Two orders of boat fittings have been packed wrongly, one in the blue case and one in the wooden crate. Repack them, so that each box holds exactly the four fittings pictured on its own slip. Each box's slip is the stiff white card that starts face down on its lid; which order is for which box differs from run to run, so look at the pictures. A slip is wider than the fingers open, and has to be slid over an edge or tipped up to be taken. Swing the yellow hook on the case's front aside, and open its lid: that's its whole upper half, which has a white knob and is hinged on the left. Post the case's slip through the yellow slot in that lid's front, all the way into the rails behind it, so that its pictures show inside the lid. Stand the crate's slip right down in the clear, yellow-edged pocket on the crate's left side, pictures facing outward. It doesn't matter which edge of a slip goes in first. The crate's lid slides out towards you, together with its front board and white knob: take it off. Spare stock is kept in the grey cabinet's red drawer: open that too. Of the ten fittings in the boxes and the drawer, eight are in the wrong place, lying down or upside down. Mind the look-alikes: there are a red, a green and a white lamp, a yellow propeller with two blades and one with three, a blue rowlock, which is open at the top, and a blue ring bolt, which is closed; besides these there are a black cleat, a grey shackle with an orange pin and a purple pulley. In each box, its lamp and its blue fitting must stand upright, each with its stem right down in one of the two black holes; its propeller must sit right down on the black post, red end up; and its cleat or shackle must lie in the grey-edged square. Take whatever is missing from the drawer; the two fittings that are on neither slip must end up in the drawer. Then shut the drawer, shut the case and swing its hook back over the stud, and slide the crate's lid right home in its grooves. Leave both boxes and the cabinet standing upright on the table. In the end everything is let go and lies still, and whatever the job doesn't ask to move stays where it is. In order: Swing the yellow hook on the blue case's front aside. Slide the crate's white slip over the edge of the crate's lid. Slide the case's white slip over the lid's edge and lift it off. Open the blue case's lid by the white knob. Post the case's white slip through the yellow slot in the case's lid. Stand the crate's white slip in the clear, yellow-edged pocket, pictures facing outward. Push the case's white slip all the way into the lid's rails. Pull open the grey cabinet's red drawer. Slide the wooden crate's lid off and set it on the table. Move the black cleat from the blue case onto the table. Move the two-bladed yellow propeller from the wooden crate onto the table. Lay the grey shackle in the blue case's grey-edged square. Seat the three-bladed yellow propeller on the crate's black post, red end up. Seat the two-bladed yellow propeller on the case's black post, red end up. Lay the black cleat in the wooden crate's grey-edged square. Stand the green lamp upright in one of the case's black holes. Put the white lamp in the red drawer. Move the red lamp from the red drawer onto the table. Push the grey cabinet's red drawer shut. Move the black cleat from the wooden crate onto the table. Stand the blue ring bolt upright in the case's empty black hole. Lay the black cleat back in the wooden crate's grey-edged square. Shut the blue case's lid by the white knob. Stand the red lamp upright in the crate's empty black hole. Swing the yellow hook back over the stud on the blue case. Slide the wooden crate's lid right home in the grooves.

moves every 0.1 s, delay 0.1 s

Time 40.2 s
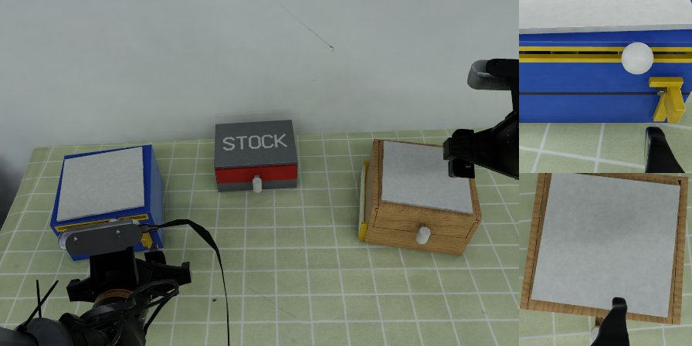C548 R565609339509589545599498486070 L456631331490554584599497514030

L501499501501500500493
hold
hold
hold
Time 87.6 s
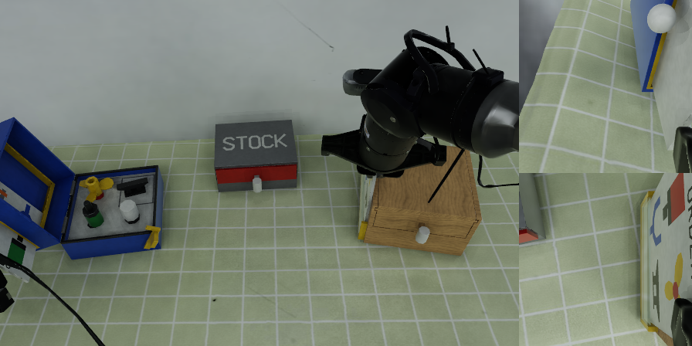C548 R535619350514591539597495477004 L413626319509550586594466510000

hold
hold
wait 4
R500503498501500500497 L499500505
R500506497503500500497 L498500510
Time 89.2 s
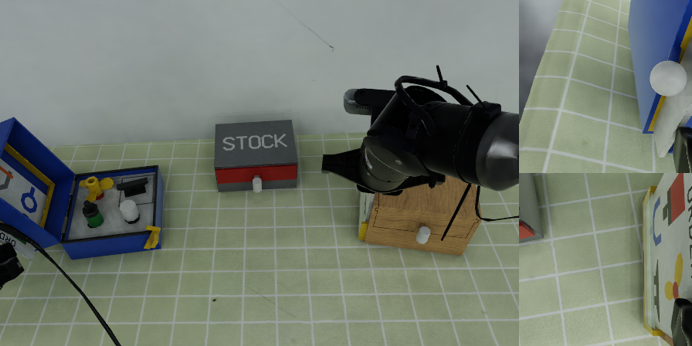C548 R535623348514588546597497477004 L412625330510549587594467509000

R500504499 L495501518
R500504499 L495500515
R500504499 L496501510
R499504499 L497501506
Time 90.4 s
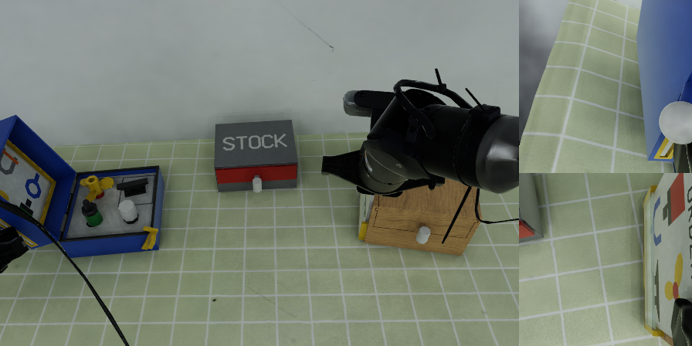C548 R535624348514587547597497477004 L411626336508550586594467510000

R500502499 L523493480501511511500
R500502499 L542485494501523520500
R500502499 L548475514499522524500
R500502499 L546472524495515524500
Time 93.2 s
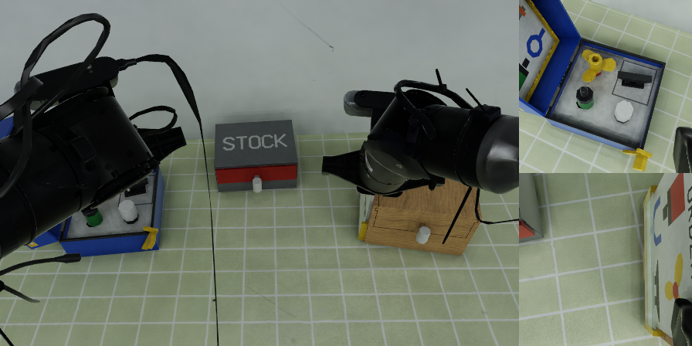C548 R535624348514587547597497477004 L457593338474572564591497540000

hold
R500501500500500500517 L510508506497502500514
R500501500500500500517 L520517512493505500507
R500500500500500500512 L535531521489509500506
R498491504 L545541526487511499500
R498482498 L551546529487513497508
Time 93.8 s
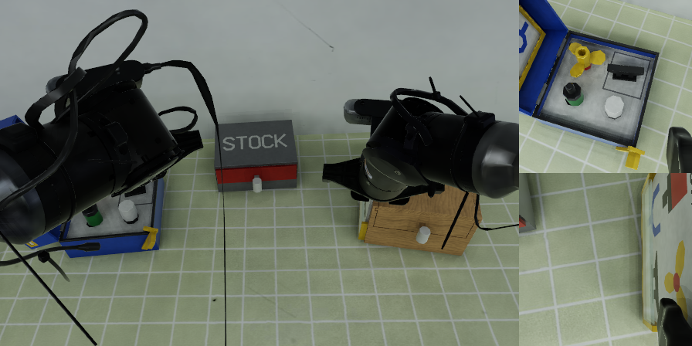C548 R535626347515588545597496477020 L462599342475576559593502536009

R497473493 L556546531488514495506
R496464484505495501500 L559546532490515494510
R495457478508491502500 L560545532492515494507
R510476472506483494506 L557542530494515493508
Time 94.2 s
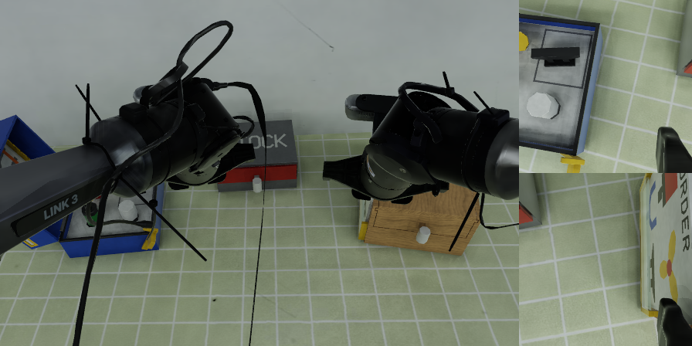C548 R535623344514588545597496477020 L475614351483584551597505525019

R526498469503476485506 L554539528496514493506
R539520473498487488506 L544530522498512493505
R544530479494501495500 L536523518499509494500
R534522490496514506500 L525512511500506495500
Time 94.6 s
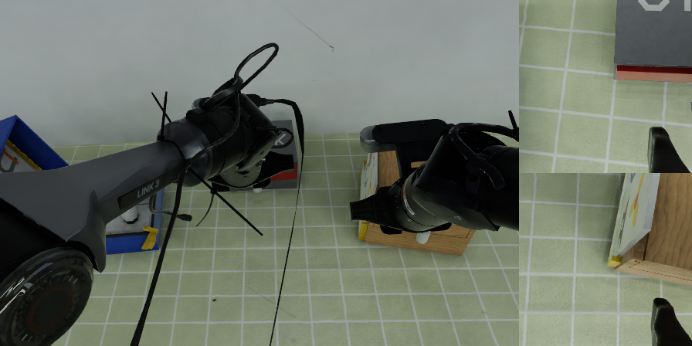C548 R543624331514587546599487495027 L491629361494588546600501509029

R522512496498519513500 L517504506501503496500
R508501500501514512500 L512500503501502497500
R502495502502508508500 L511499502501501497500
R499492503503502503500 L510499502501501497500
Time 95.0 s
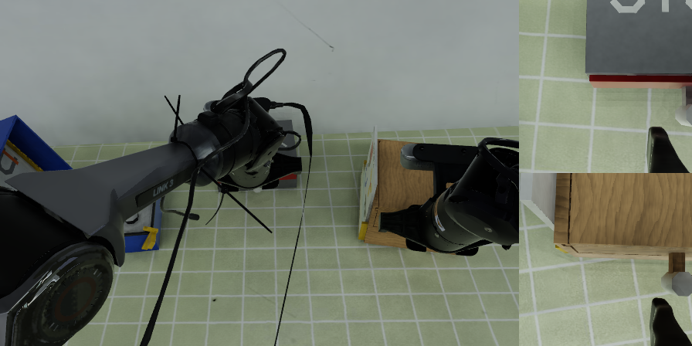C548 R550630329514591539597494478028 L493631362497589546600500507029

R500491503503501502500 L510500502501501497500
R500492503503500501500 L508500501
R500492503 L505500501
R500494503 L503500500
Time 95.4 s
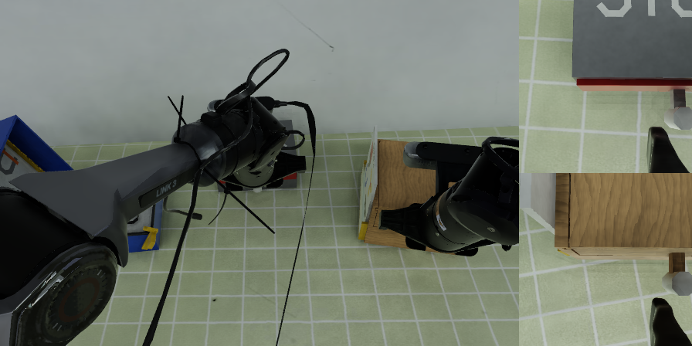C548 R550630329513591540597496477028 L495631363499588547600499506029

R501496502
R501497502
R501498501
hold
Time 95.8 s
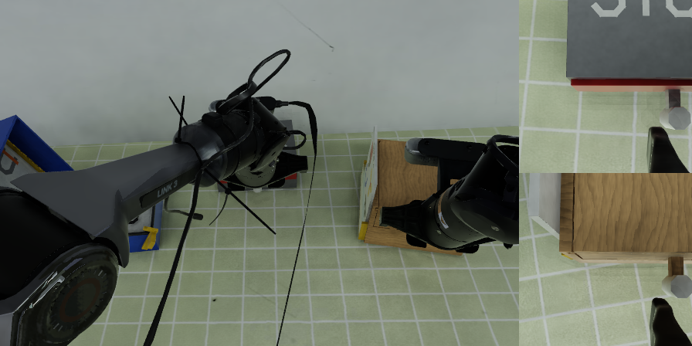C548 R550628329513590541597497477028 L496631363499588547600498505029

hold
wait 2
L500508504
L501516509
L500521512
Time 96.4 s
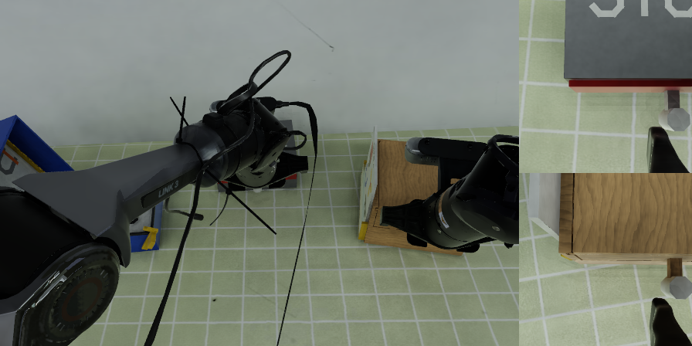C548 R550628330513590541597497477028 L496632363500588547600498505029

L498523513
L497515510
L495507507
L495500505
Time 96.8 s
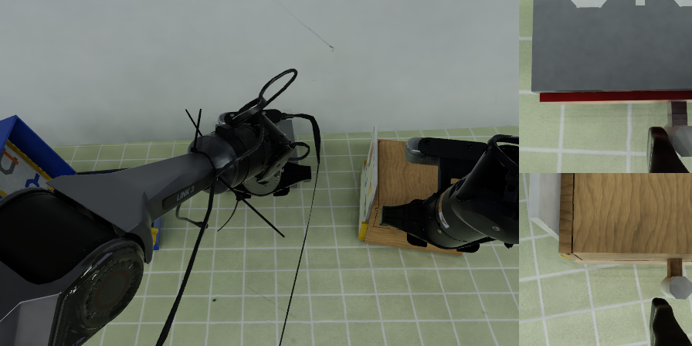C548 R550628330513590542597497477028 L498639365500589546600498504029

L495498504
L495498503
L495499503
L495499502500500500495
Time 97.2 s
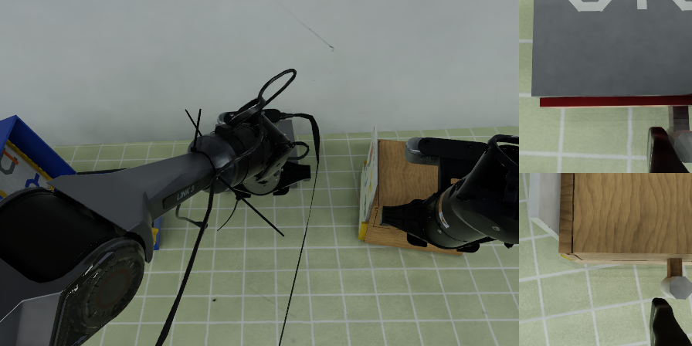C548 R550628330513590542597497477028 L498639366500588547600497504029

L497499502500500500495
L499499501500500500490
L500499499500500500490
L501500499500500500490
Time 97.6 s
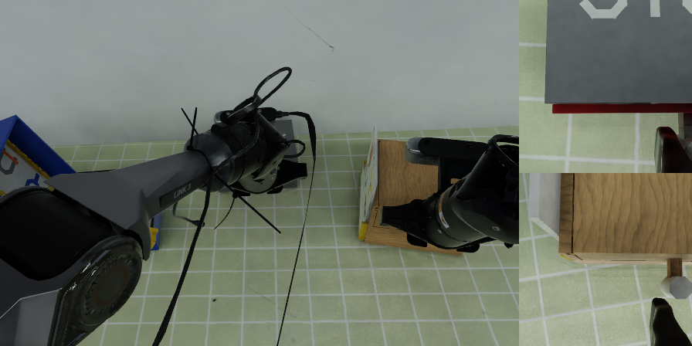C548 R550628330513590542597497477028 L496639367500588547600497505019

L501500499500500500492
L500500499500500500493
L500500500500500500495
L500500500500500500495
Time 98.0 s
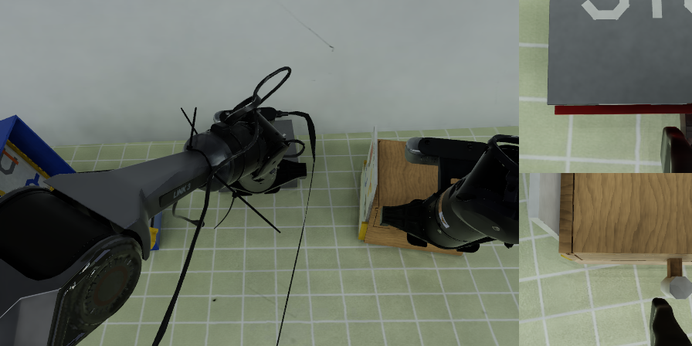C548 R550628330513590542597497477028 L496639367500588547600497505014

L500500493500500500505
L500500487
L500501479
L501501473
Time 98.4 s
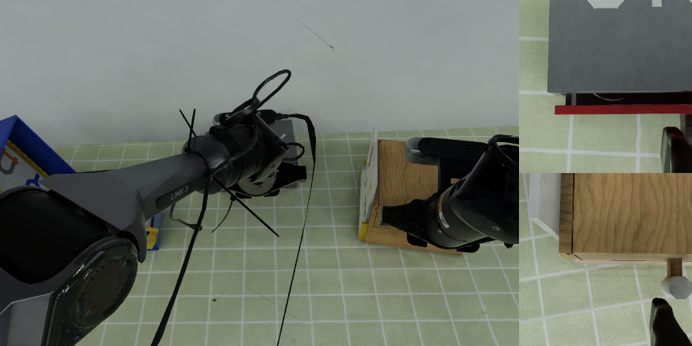C548 R550628330513590542597497477028 L496639365500588547600497505014

L501501470
L501501469
L501501468
L501501468
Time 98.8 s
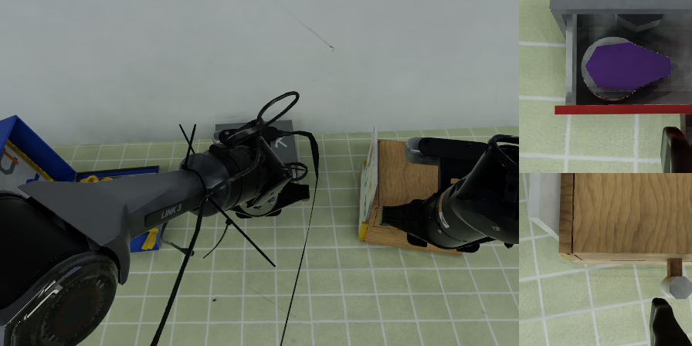C548 R550628330513590542597497477028 L497639355500588547600497505014

L501501469
L501501471
L501501481
L500501490
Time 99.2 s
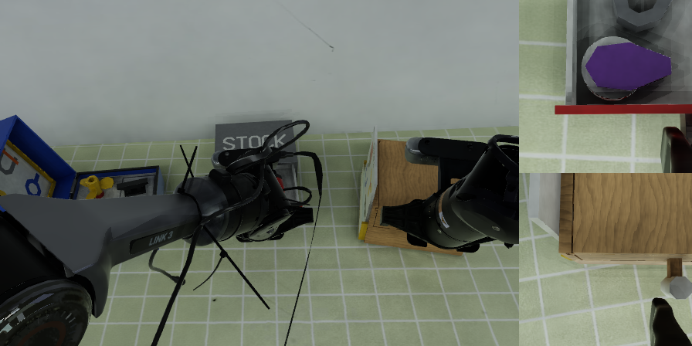C548 R550628330513590542597497477028 L497639346500588547600497505014

L500500496
L500500497
L500500497
L500500498
